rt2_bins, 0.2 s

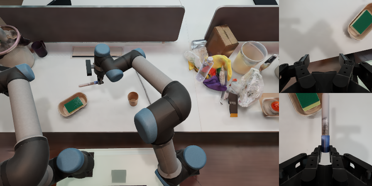R 472 203 144, -5 22 -97, 98 18 -1, 17. L 319 609 280, 0 0 -100, -23 -97 0, 64. Camera -135 -28 1206, 44 -1 -90, -3 -100 0

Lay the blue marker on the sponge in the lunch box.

0 111 158 116 131 129 154 254 128 128 128 128 128 128 64
